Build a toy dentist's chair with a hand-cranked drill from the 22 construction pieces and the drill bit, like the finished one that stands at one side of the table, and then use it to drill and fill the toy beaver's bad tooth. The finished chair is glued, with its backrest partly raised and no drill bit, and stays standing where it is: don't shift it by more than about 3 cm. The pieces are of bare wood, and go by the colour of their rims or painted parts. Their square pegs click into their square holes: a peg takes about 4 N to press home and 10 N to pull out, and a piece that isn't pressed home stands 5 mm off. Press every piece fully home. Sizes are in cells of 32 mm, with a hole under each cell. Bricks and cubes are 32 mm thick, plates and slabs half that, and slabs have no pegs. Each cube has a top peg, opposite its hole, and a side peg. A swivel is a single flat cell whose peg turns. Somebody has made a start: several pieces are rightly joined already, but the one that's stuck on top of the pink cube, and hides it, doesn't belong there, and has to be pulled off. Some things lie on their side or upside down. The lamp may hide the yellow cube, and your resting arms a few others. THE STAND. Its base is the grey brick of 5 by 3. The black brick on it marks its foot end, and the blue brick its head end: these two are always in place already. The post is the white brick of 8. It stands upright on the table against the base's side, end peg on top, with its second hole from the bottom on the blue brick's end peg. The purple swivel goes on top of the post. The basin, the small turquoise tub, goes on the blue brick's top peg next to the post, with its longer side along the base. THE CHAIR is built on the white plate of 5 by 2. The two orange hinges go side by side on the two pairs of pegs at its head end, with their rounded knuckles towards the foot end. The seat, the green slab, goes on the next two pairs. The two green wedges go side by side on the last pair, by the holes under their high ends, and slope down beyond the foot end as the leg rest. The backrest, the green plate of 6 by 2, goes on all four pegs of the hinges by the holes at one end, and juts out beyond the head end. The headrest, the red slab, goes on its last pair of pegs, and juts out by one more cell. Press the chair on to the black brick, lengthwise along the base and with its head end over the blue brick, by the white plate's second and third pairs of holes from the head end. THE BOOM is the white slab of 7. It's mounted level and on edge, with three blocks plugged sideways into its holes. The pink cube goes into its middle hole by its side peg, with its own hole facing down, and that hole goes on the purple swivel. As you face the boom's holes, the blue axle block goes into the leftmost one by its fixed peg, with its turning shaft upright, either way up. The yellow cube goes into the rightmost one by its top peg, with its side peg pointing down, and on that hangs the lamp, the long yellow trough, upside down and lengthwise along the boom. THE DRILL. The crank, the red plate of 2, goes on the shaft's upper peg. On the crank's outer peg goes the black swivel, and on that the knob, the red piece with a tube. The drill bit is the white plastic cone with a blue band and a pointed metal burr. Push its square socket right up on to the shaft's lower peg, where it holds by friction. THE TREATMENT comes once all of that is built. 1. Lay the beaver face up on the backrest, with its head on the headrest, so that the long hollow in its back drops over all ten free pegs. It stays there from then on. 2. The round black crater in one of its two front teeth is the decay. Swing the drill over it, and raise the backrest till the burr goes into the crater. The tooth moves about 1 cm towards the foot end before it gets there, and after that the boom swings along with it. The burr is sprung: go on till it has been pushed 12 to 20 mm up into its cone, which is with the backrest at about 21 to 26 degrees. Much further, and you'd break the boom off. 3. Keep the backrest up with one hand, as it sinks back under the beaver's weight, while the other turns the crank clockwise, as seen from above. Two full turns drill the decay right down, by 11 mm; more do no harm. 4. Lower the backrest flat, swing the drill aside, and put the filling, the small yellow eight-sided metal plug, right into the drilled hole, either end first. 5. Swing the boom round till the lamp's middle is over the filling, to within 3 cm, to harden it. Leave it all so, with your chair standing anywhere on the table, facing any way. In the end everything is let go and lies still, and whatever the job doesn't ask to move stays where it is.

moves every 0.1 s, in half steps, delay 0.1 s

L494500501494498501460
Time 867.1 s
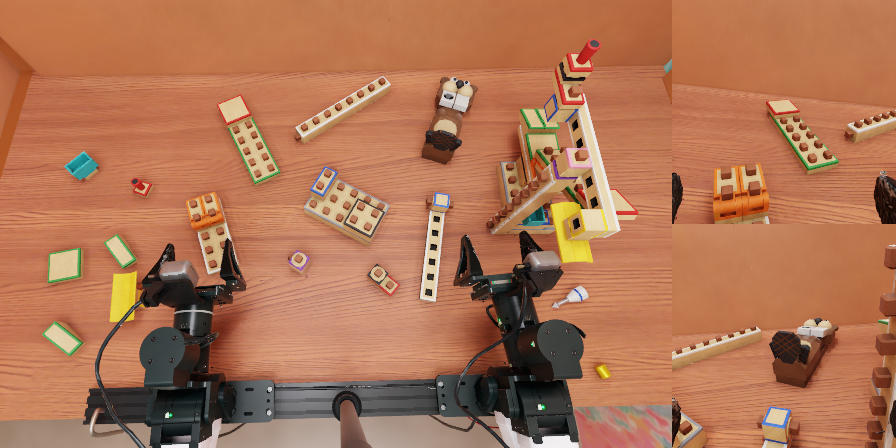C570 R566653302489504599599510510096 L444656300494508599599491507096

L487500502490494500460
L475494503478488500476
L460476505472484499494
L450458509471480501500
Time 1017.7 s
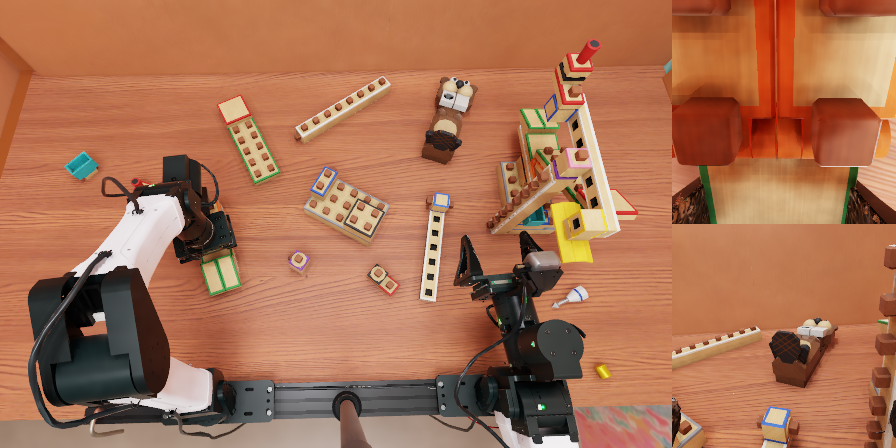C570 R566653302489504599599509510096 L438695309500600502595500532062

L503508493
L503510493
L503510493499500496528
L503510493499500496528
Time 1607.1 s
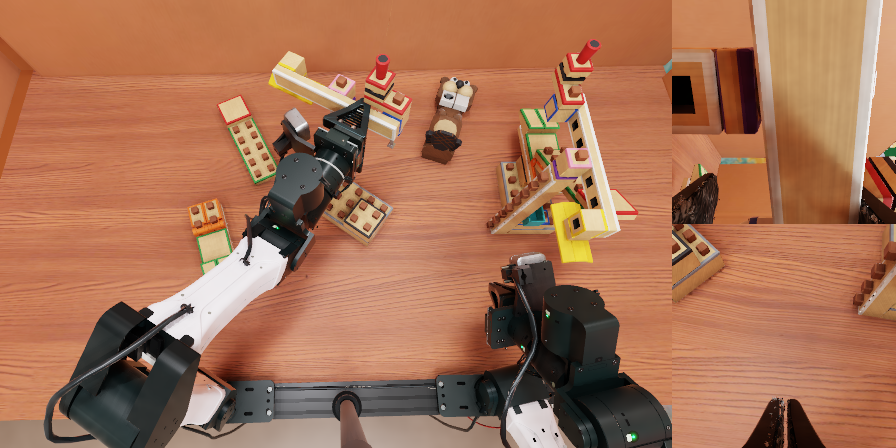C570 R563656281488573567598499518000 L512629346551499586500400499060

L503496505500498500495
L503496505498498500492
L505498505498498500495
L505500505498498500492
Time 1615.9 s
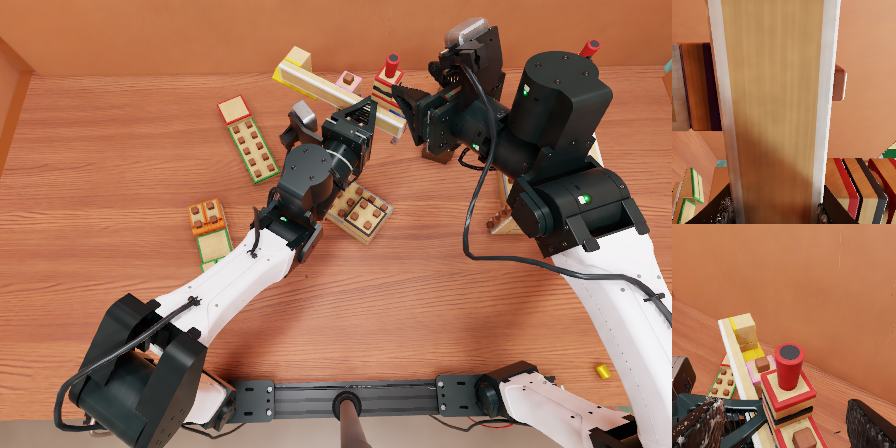C570 R525602339444528578581499558055 L515627349550499586499400499031

R475514538 L500512500
R477518536 L500512500
R487512528 L500512500
R492506523498504500490 L500512500
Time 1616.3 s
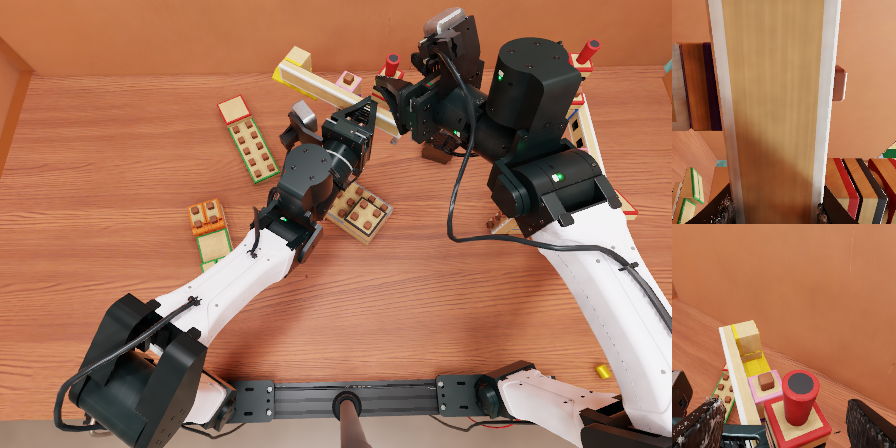C570 R520604344442528577580499560055 L515627349550499586499400499031

R496504522500504500490 L500512500
R496504522500506500495 L500512500
R499508516 L500510500
R499506514 L500510500
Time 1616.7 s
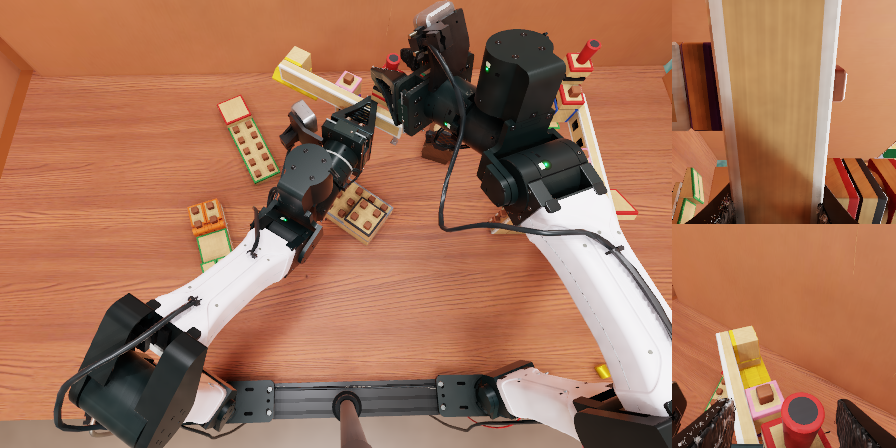C570 R518605347442528576579499561045 L515627349550499586499400499031

R499504516 L500510500
R497504518 L500510500
R496508520 L500510500
R501508514 L500510500
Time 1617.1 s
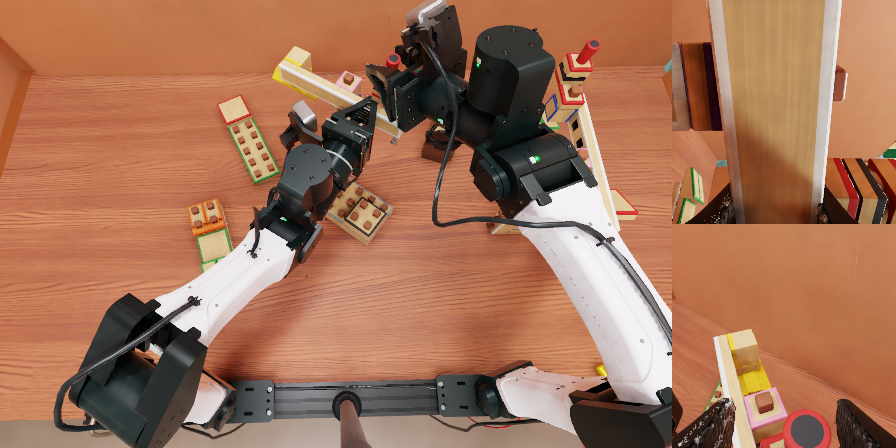C570 R516605349442528577579498561045 L515627349550499586499400499031

R504506511 L500510500
R507502507 L500510500
R505500505 L500510500
R505502505 L500510500
R507502505 L500510500
R507504505 L500510500
R507504505 L500510500
R507504505 L500510500
R507504505 L500510500
R507504505 L500510500
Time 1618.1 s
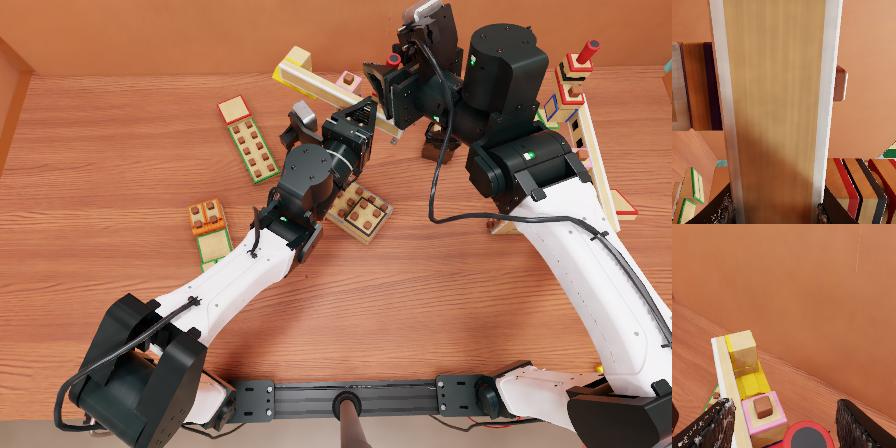C570 R516606350442528577580498560045 L515627349550499586499400499031

R505504505 L500510500
R505504505 L500510500
R506504503 L500510500
R504502503 L500510500
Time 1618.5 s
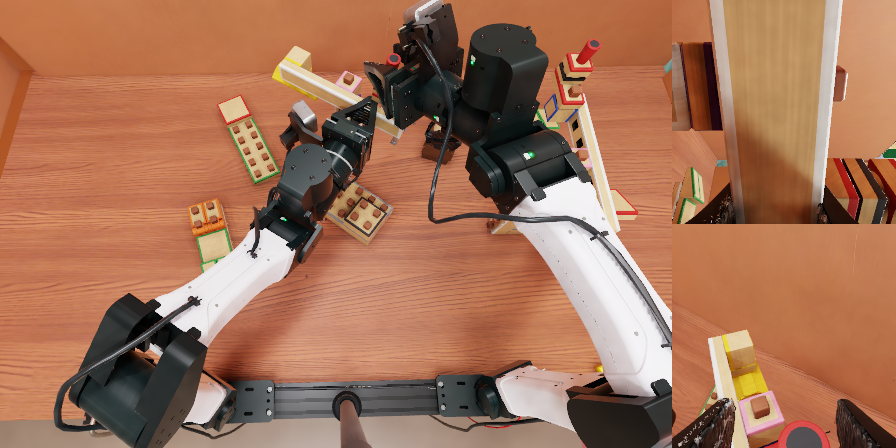C570 R516606350443528577580498560045 L515627349550499586499400499031

L500510500
L500510500
L500510500
R502502500498500500495 L500510500
R502502500498500500495 L500510500
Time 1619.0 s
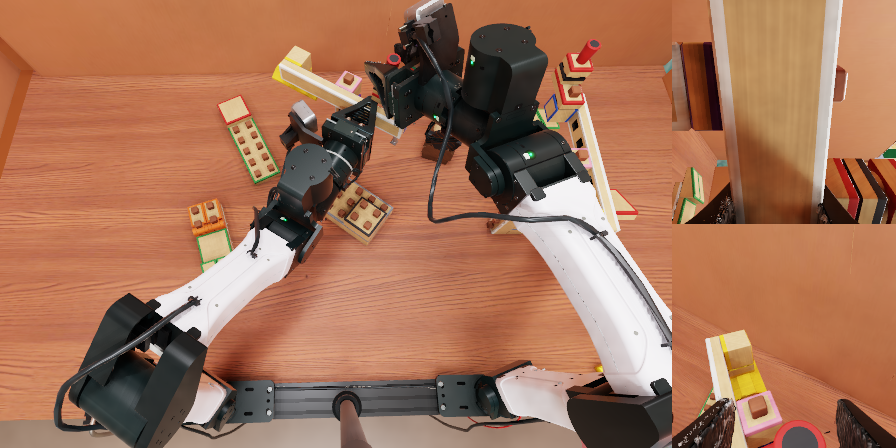C570 R517606351444528578581499559044 L515627349550499586499400499031

R502502500498500500494 L500510500
R502502500498500500494 L500510500
R502504500498500500494 L500510500
R502504498498500500494 L500510500
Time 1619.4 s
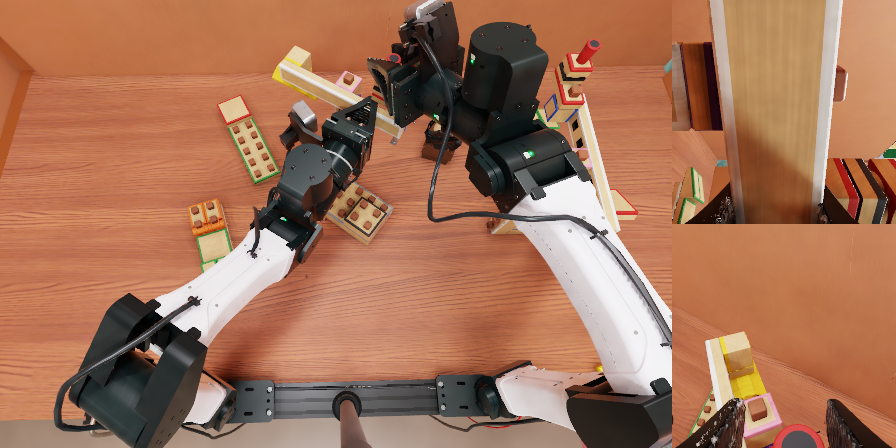C570 R516606351444528578581499559035 L515627349550499586499400499031

R502504498498500500494 L500510500
R502504498498500500494 L500510500
R502504498498500500494 L500510500
R502504498498500500494 L500510500
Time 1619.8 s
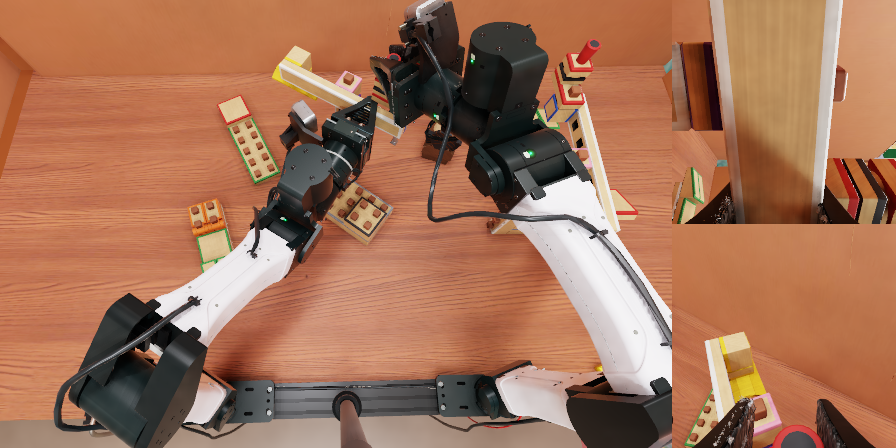C570 R517606351444528578581498559026 L515627349550499586499400499031

R500504498498500500494 L500510500
R498504498498498500494 L500510500
R499504496498496502494 L500510500
R497504495498496502494 L500510500
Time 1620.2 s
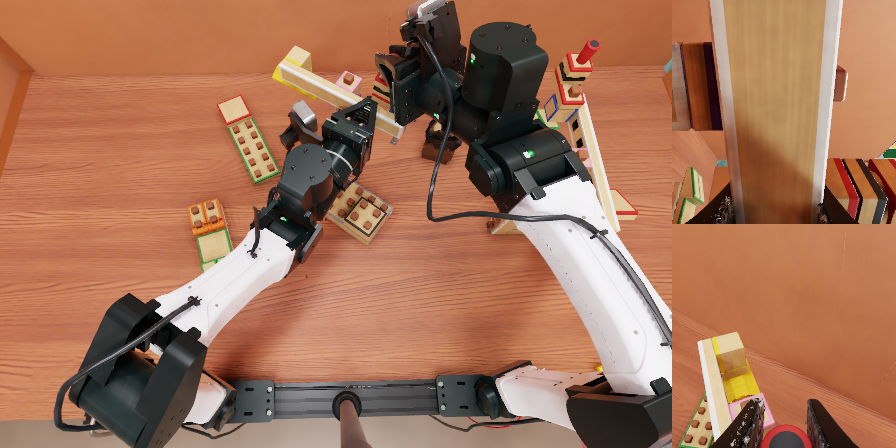C570 R517606351446528579582498557018 L515627349550499586499400499031

R497504495498496502495 L500510500
R495504495498496502495 L500510500
R497504495498496502507 L500510500
R495504495 L500510500
